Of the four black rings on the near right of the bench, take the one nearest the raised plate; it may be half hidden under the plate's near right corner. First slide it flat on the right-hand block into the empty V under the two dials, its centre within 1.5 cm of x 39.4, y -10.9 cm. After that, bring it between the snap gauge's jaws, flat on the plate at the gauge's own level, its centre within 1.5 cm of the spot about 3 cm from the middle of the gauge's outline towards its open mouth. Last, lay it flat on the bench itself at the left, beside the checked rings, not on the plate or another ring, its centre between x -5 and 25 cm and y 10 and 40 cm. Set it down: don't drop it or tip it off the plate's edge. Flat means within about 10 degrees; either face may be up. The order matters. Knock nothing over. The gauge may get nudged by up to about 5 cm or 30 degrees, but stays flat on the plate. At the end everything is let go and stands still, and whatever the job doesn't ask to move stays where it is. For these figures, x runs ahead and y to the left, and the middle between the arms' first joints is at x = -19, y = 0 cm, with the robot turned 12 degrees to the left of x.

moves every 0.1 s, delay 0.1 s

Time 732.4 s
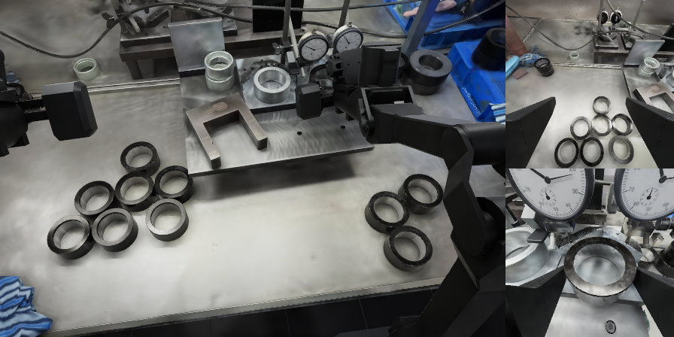C557 R540630386476549584596500528071 L429588330488562578599499517086

R499501506
R499500505
R499501505
R499501505
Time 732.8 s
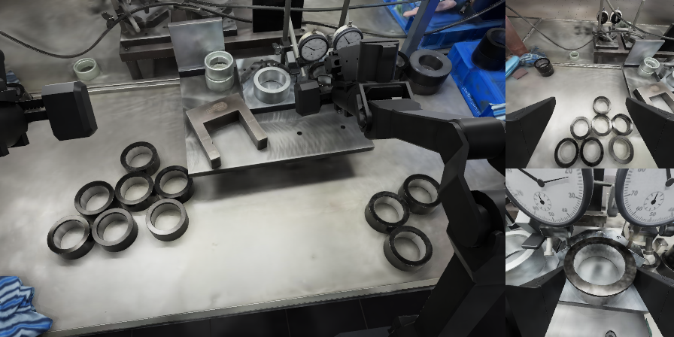C557 R539630388476549584596500528071 L429588330488562578599499517086

R499501504
R499501503
R499500504
R499500505
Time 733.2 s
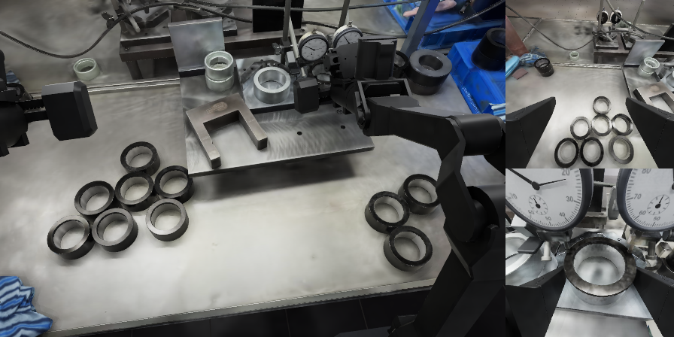C557 R539630390476549584596500528071 L429588330488562578599499517086

R499501505
R499500505
R499501504
R499501502
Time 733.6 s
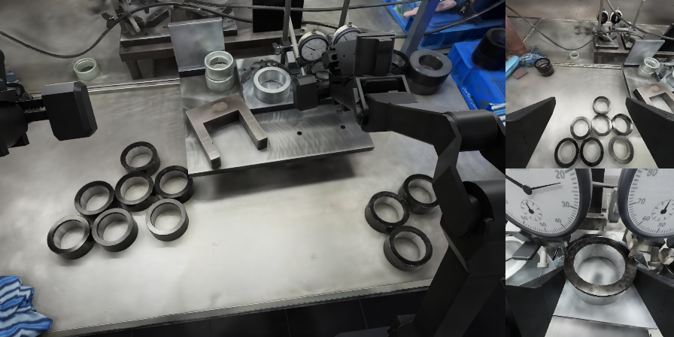C557 R539630391476549584596500528071 L429588330488562578599499517086

hold
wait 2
R501500494
R502499488
R502499488
